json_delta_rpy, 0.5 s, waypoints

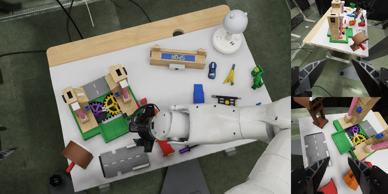R 332 -77 116, 23 41 -88, 95 -28 12, 50. L 390 327 222, 15 -61 -78, -97 -25 1, 69. Camera 83 -37 1230, 31 -8 -95, -26 -96 0

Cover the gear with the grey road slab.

{"right": {"position": {"x": -22.3, "y": 0.9, "z": -5.5}, "rotation": {"roll": -8.4, "pitch": 7.7, "yaw": 13.1}}, "left": {"position": {"x": -0.1, "y": 0.0, "z": 0.0}, "grip": 0.88}}
